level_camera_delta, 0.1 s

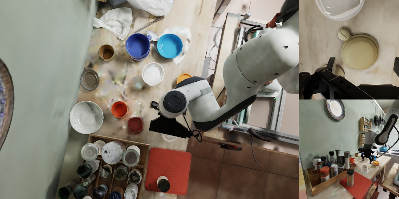R 76 1125 76, 0 100 0, -98 0 22, 88. Camera 1178, 0 99 11, 100 0 0

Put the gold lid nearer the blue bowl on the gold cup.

R501500501500500499499
